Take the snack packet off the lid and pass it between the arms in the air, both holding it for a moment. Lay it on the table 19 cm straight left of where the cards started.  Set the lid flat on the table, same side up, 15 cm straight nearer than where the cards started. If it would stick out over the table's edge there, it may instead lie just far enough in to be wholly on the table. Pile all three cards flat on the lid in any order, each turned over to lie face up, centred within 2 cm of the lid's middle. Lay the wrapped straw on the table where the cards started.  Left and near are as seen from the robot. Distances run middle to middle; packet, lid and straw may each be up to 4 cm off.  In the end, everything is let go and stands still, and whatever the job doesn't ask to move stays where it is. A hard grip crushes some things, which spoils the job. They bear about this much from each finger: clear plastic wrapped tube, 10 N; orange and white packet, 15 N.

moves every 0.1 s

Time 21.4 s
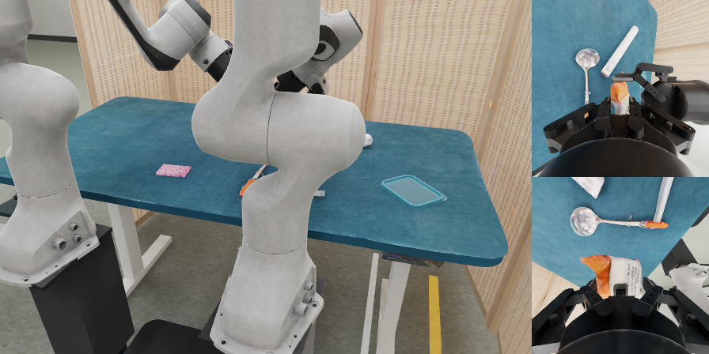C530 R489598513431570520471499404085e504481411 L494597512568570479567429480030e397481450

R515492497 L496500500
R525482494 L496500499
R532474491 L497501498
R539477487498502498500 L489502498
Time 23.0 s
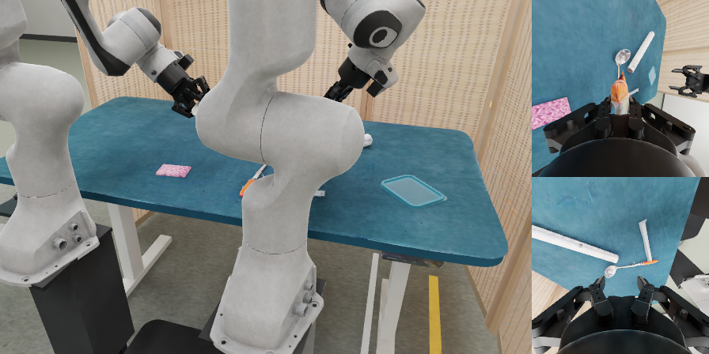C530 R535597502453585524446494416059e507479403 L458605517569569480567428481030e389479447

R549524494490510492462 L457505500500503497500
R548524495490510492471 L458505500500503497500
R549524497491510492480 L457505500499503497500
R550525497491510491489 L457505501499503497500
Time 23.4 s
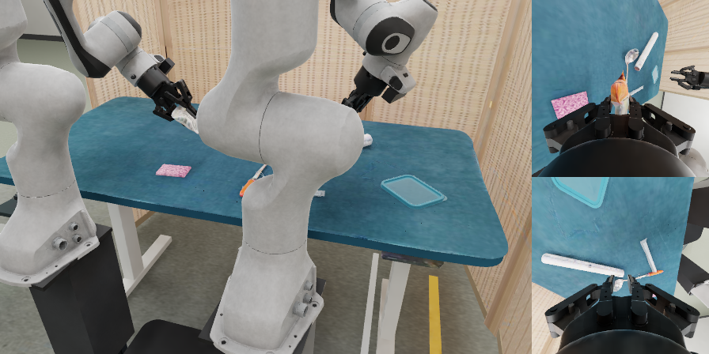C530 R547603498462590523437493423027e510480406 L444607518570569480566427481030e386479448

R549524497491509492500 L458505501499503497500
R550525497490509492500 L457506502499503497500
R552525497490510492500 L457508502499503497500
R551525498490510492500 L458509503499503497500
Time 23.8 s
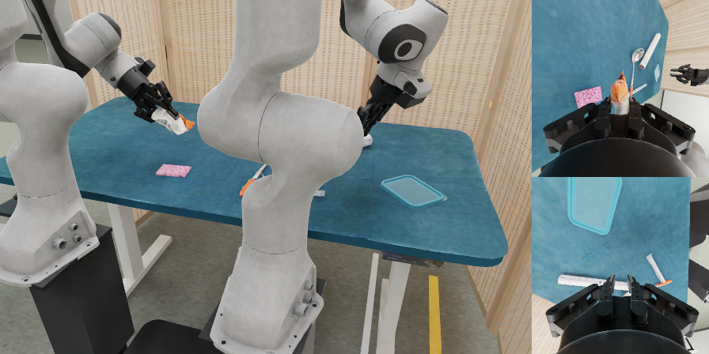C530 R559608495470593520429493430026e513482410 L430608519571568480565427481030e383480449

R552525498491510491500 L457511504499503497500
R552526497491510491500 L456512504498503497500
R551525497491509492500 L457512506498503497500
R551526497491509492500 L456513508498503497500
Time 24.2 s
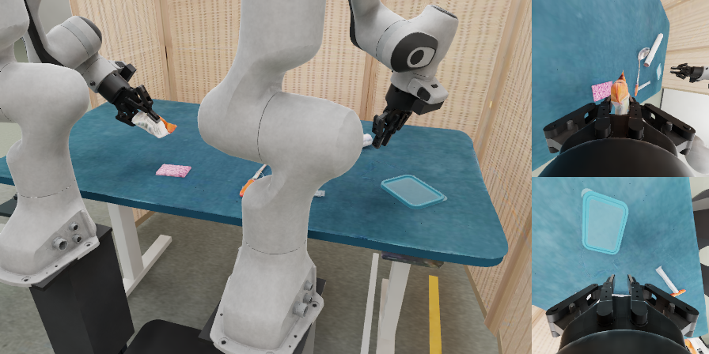C530 R572613492479596516422494437026e517484415 L417611519572567480564426482030e381480452

R553526497490510492500 L456515510499503497500
R552526498491510491500 L457515511498503498500
R553527497491510491500 L457520511498503498500
R553527497491510491500 L457524512498503497500
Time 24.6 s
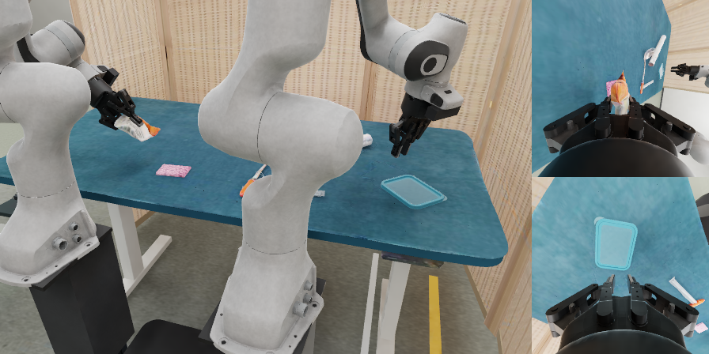C530 R585619490488599511416496446026e522487420 L404614521572566481564425482030e379482457

R552527497491510492500 L459526512498504497500
R551526497491509492500 L461531512498504497500
R548524498491508492500 L466534511498504498500
R543522499492507493500 L471533511498504498500
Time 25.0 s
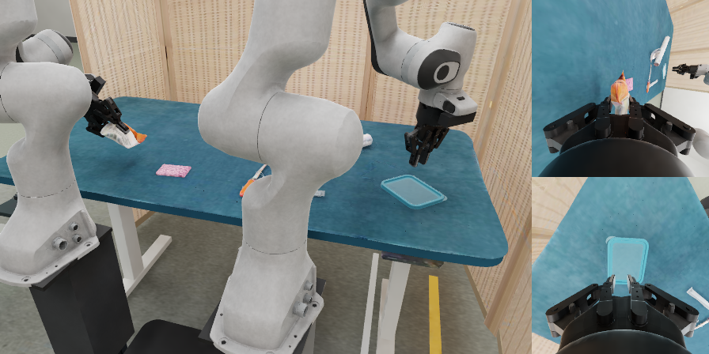C530 R597624487494600505411498454026e526490426 L394621523573566481563425482030e377485467

R537520501493506493500 L476530509498504498500
R528515503495504495500 L483522508498504498500
R520512504496503496500 L486519507498503498500
R515509505497502497500 L489517507498503498500
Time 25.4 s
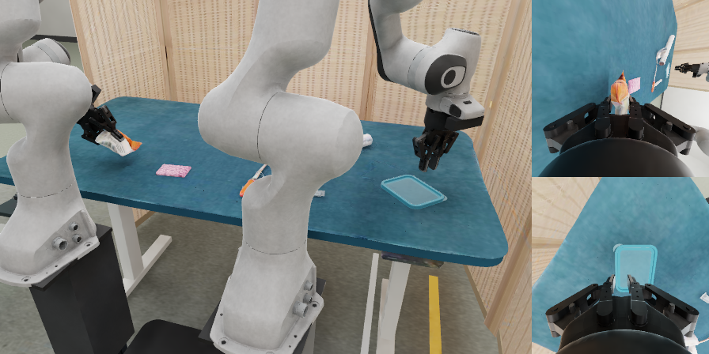C530 R602627486497600503409499458026e528493429 L389627524572566480563425482030e376488474

R512507505497501497500 L490516506499503498500
R511507504497501497500 L490515506499503498500
R511507504497500497500 L491514505499503498500
R511507503497500497500 L491514506499502498500
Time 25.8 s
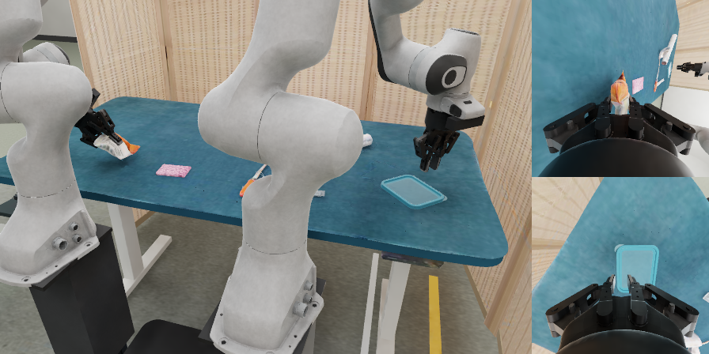C530 R603627486498600502409499458026e529494430 L387630525572566479563425482030e375490477

R510507503497500498500 L491514505499502498500
R507506503 L492514505499502497500
R504503502 L493512505499502497500
R502501501 L495509505499502497500
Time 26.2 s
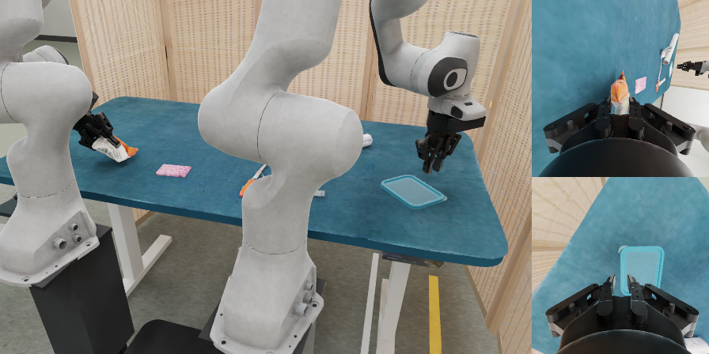C530 R606629487500600500409500458026e530495432 L385632525572566479563425482030e375492479

L497507505500502498500
L498506505500502498500
L498505505500502498500
R498499500 L498505505
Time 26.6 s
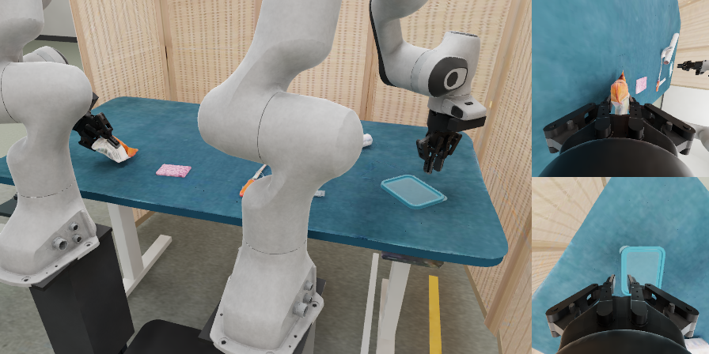C530 R606629487500600500409500458026e530496432 L385633525572566478563425481030e374492480

R498500499 L499505504
L499504502
L499503501
hold
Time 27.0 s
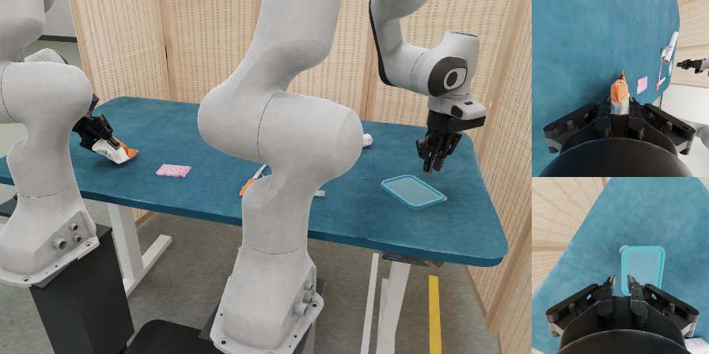C530 R606629487500600500409500458026e530496432 L385634526573565477562424481030e374494483

hold
L501498500
R498500499 L501498500
R498500499 L501498500
R498500499 L501498500
L501498500
L501498500
L501498500
L501498499
R498511500 L501498499500500500510
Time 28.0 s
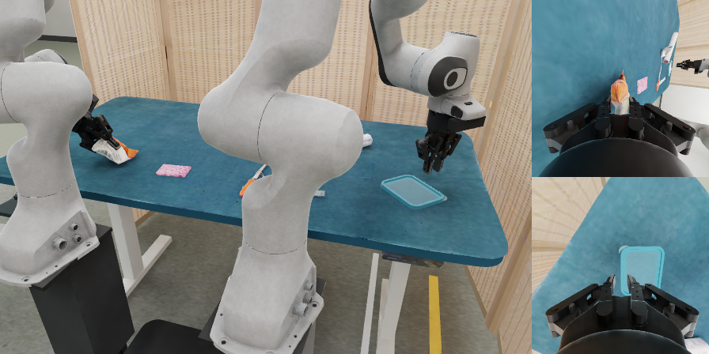C530 R606629487500600499409499458026e530496433 L385634526573564477562424481032e374494483

R497523500 L501498499500500500510
R497527501 L500498500500500500506
R499528503 L498499500
R501524506503500498500 L491501502
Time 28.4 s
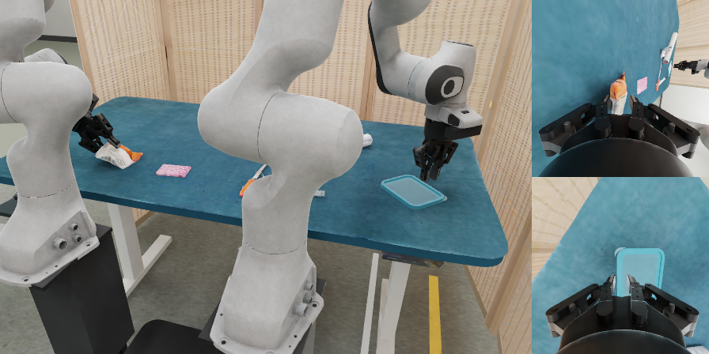C530 R604635485498600496409497458026e531498435 L385634526573564477562424481040e374494483

R502520508504500498500 L484503503500500501500
R503517508504501498500 L477503506502500507500
R503516507504501499500 L471504508503501512500
R504512507504501499500 L469505508504502517500
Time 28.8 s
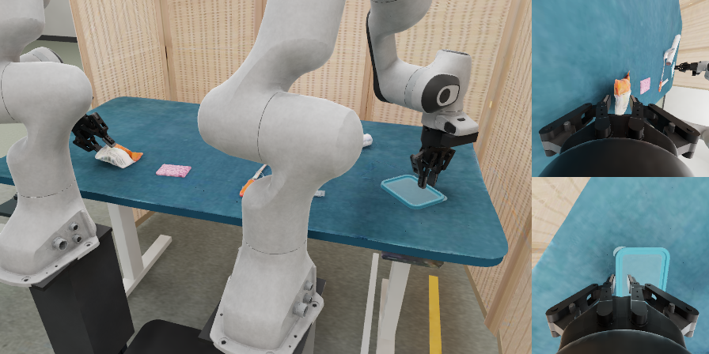C530 R603640486499600496409497458026e532500437 L379634528570568480565427480040e374493482

R505508507504500499500 L468504509505502520500
R505505508505500499474 L473493507506505520500
R506503508505500499474 L478483504507509519500
R505504508505500499477 L487469500508515516500
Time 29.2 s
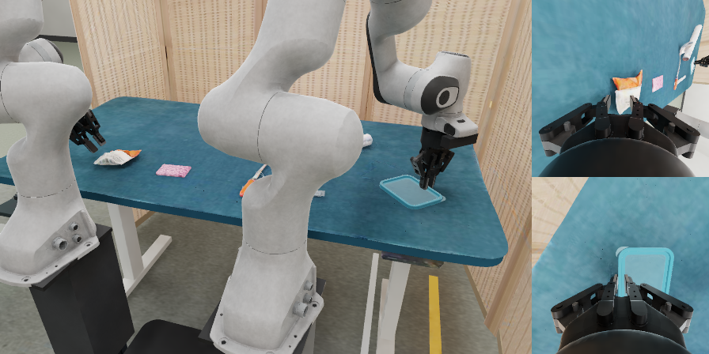C530 R604640486499600497409498458011e533500437 L371632531558579481574439470040e375490477

R504504507504500499486 L495459498509519514500
R503504506503500499493 L499467497507514510500
R503504506503499499493 L509473494508515509500
R503503504503499500493 L517480490508518509500
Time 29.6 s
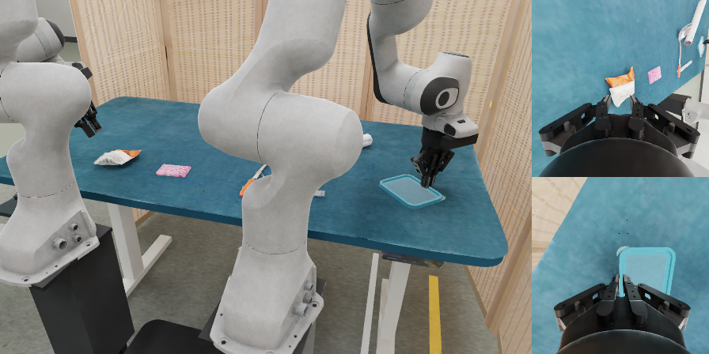C530 R604640487500600499409499459007e533500437 L371621531549585479571447453040e376485466

R502496502 L527490485509522510500
R501489501 L537495485511524510500
R501475501 L544500484512525510500
R500461501 L546503483512525509500
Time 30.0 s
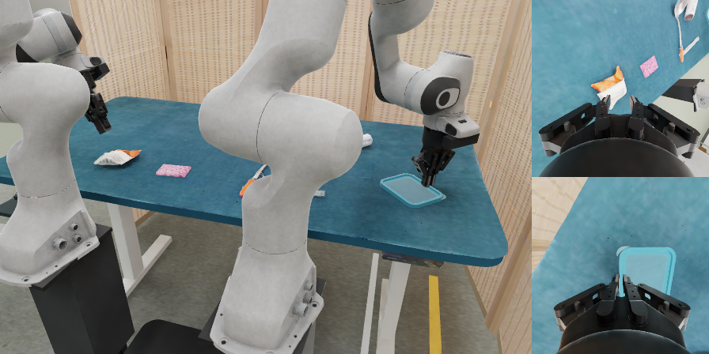C530 R605639488500600501409500458007e533500436 L382618528538589476562456434040e379481457

R499459500 L534504486510519507500
R492451497 L533505487510519507500
R485447493497499501493 L533505488511520507500
R483455491496500501493 L527504491510517507500
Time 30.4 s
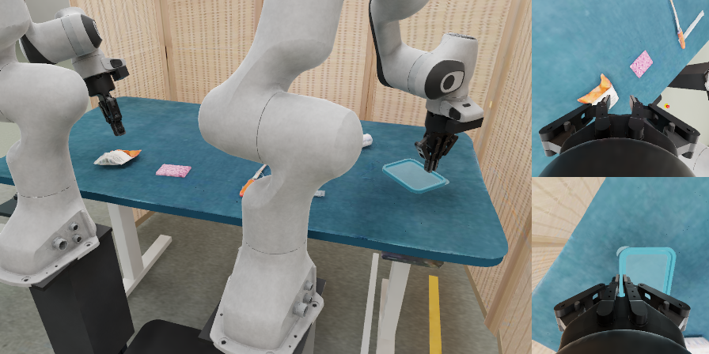C530 R605628490501600503410502457007e530496432 L394619523530593477550464421040e381480451

R469462491496497501493 L532504490510518507500
R458469490496494501493 L535504489511520507500
R459477489496494501493 L529504492510517506500
R453483488496494501493 L533506491511519506500
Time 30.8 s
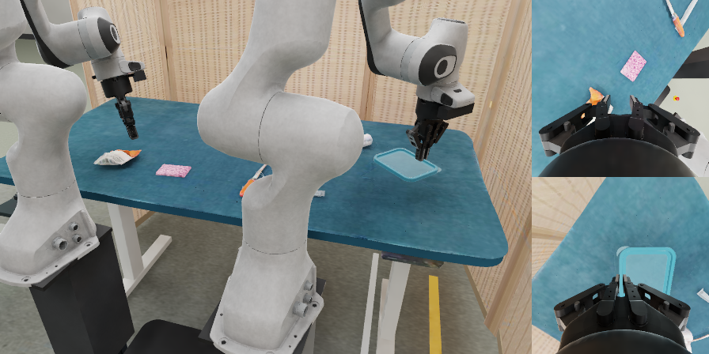C530 R598622492501600503413502451007e525491427 L404620520522595479537472411040e383479447

R450486488496494501493 L535507490512521507500
R459489488496496501493 L527507493510517506500
R456490490497495500493 L531510492510518506540
R454490492498494500493 L533513492511519506540
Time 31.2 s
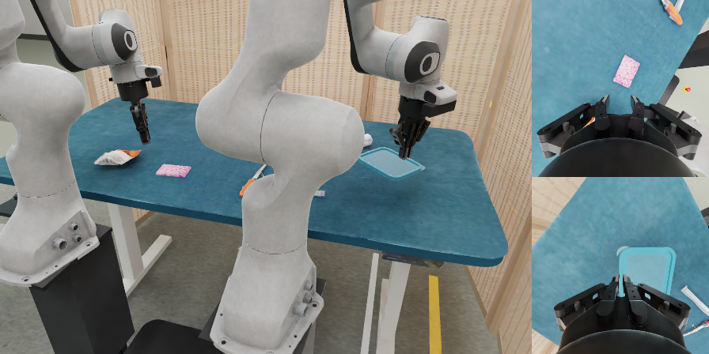C530 R586621492499600501417500445007e521488424 L413622517514598483521481404048e385479446

R460491492498495499493 L528512494510516505540
R457491493498494499493 L531517492510518505532
R454491493499494498493 L532523493510519506523
R460491493499495498493 L528522495509516505514
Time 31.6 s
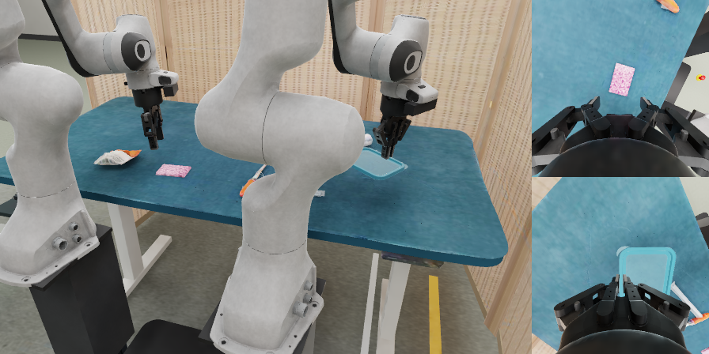C530 R575621493498600501421499439007e517486421 L422625514508599490504489401083e388479446

R457491493499494498493 L531528495508517505500
R454491493499493498493 L533532495509518505500
R462492493499495498493 L529529496508515505500
R459492493500494498493 L526533496506512504500
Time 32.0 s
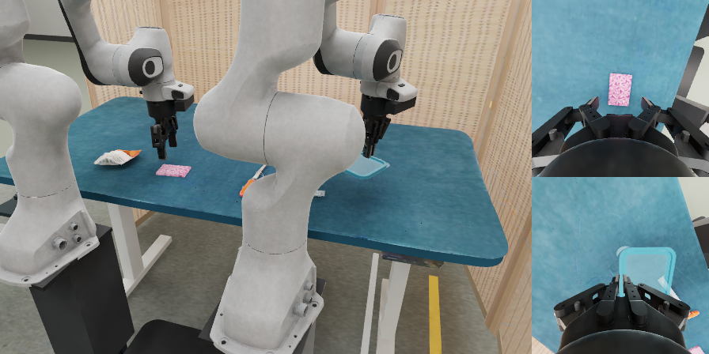C530 R563621493498600500426499433007e514484418 L429632512502600496487496401085e392481451

R456492493500494498493 L522536497505508502500
R457493493499494498493 L519535499504506501500
R453493494499493498493 L515531500503504500500
R451493494500493498493 L513526501
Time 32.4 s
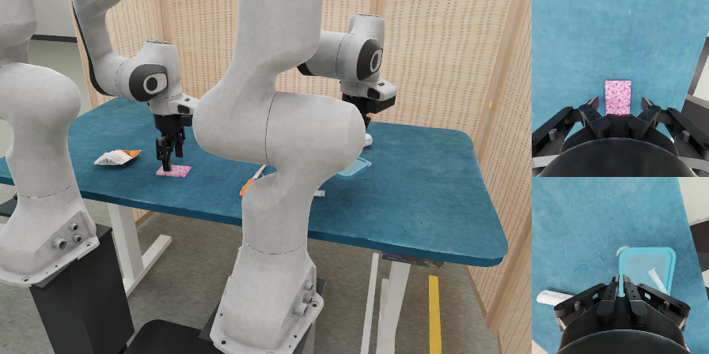C530 R551620494498600500432499427007e510482415 L431639510499600498481498402085e397483459

R452493494500493498493 L512520504
R451493494500492498493 L511514506
R451493494500492498493 L510510506
R453493494500492498493 L510508506
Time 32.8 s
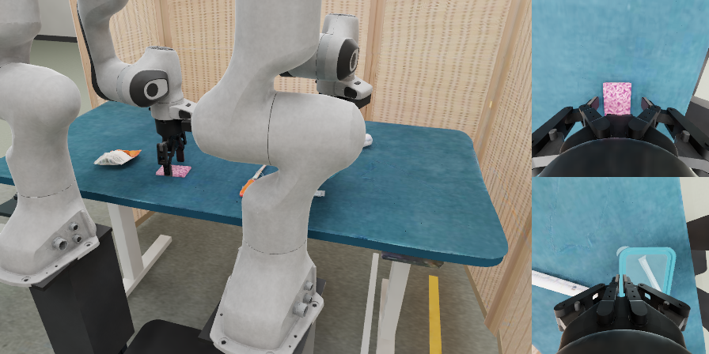C530 R536620496498600500439499420007e507481413 L432642510499600498480498402085e399484462

R452493494500492498493 L510507506
R452493494499492498493 L510506505
R454494494500493498493 L510506505
R454494494500492498493 L508506504
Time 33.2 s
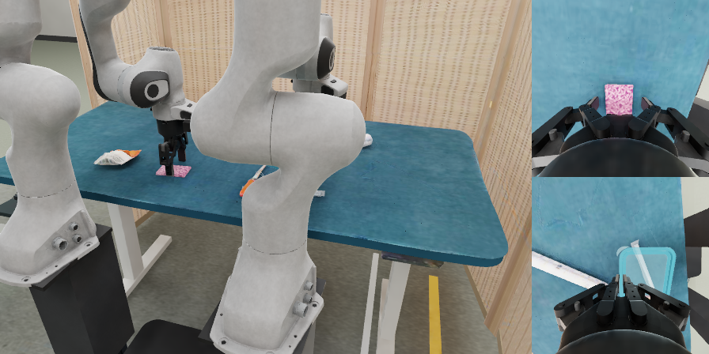C530 R521620497498600500448499415007e504481411 L433642511500600500480500402085e399485463

R454495494500492498493 L506506502
R455495494500493498493 L503504502
R455495495500493498493
R458495495500494498493
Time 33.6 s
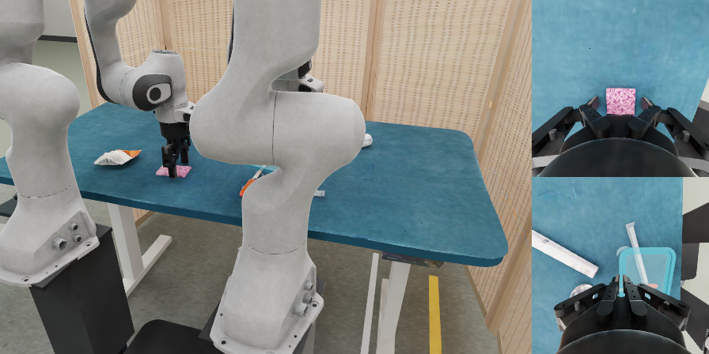C530 R507620498498600500456499410007e501480410 L434644511500600500480500402085e401486465

R463495495500494498493 L499498500
R470495494500496498493 L499497499
R481495494500498498493 L499497499
R486495494500499498493 L499497499
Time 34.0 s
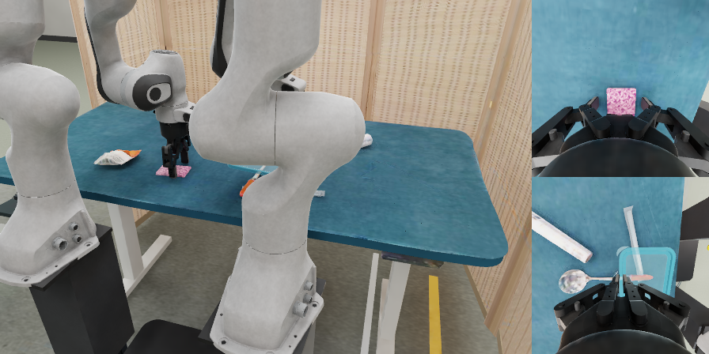C530 R498620498498600500462499407007e499480410 L434644512500600500480500402085e401486465

R488495495500499498493 L499497499
R488495495 L499497499
R488495496500499498493 L499498499
R489495496 L499498499
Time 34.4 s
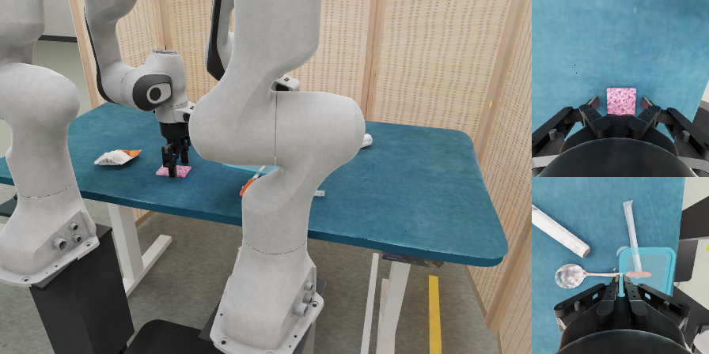C530 R494620498498600500465499406007e499480410 L434644512500600500480500402085e401486465

R490495496 L499498499
R491495497500500498493 L499498499
R492495497 L499498498
R495495497 L498499498
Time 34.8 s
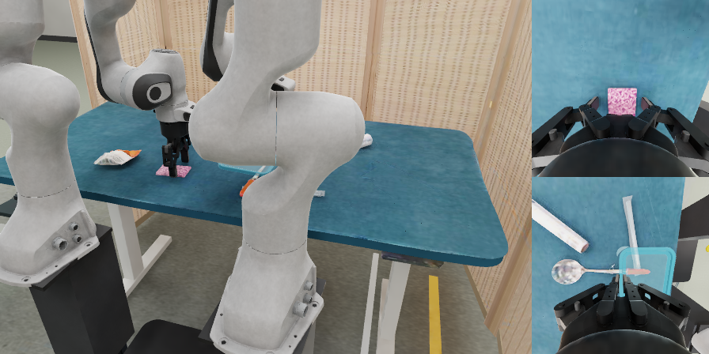C530 R491620498498600500466499406007e498480410 L435644512500600500480500402085e401486465

R497495498 L498500498
R499494498 L498500498
R500494498
R500495498
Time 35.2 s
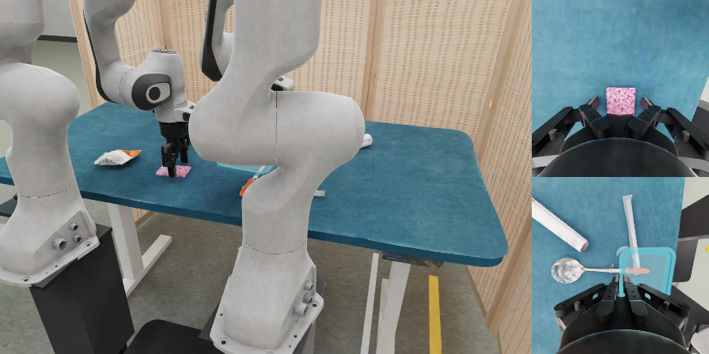C530 R491620498498600500466499406007e498480410 L434644511500600500480500402085e401486464

R500495497
R500495497
R501496497
R503497496
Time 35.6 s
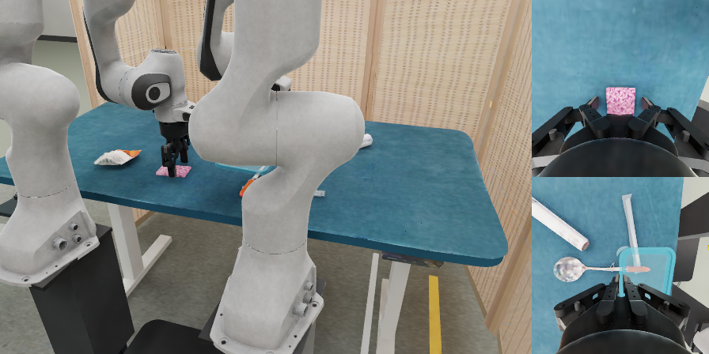C530 R490619498500600501465501406007e498480410 L434644511500600500480500402085e400486464

R504499496
R503500495
R502501495
R500501496
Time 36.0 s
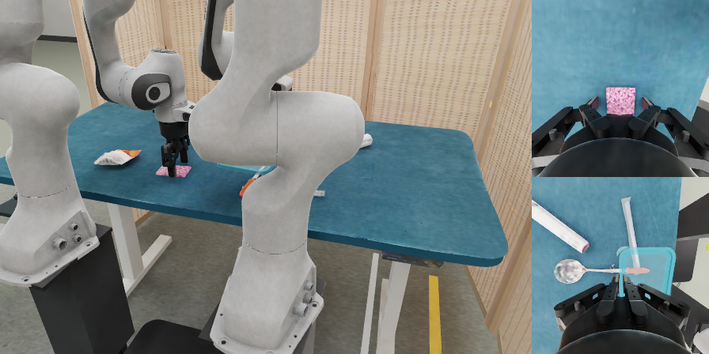C530 R491619497500600500465500406007e498480409 L434644511500600500480500402085e400486464

R500500498
hold
hold
hold
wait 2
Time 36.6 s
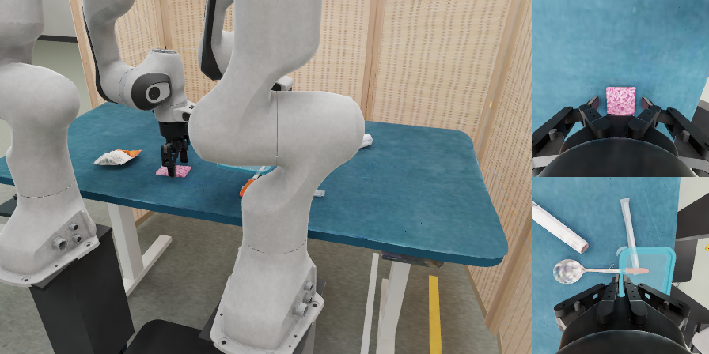C530 R491619497500600500465500406007e498480409 L434644511500600500480500402085e400486464

L501500500500500500468
L501500500500500500468
L501500500500500500472
L501500500500500500482
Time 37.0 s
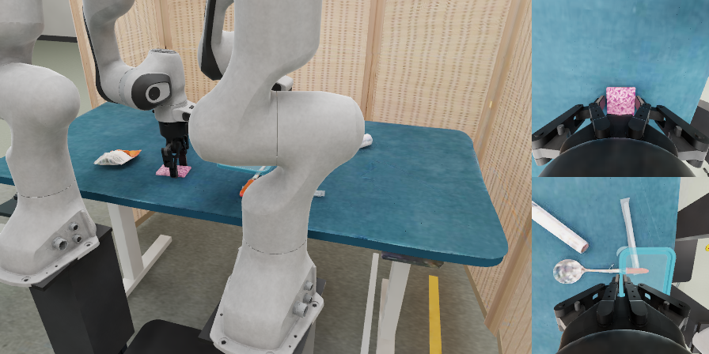C530 R491619497500600500465500406007e498480409 L434643512500600500480500402057e400486464

L501500500500500500492
hold
L500503499
L500503499
L500503499
L500503499
L500502500
L500502500
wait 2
L501497500
L501492501
L501483500
L501473500
